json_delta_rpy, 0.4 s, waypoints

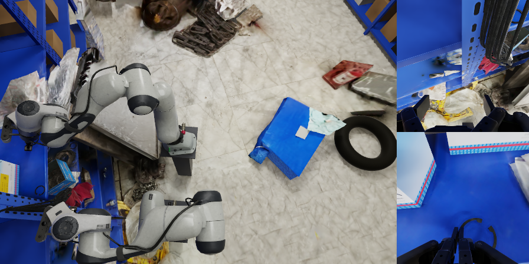R 644 -45 391, 52 14 -84, 26 -97 0, 5. L 345 299 380, 45 -1 -89, 0 -100 2, 87. Camera -212 270 1443, 3 -39 -92, -100 -8 0

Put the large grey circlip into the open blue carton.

{"right": {"position": {"x": -74.5, "y": -12.7, "z": 32.4}, "rotation": {"roll": 13.4, "pitch": -9.7, "yaw": -14.2}, "grip": 0.01}}
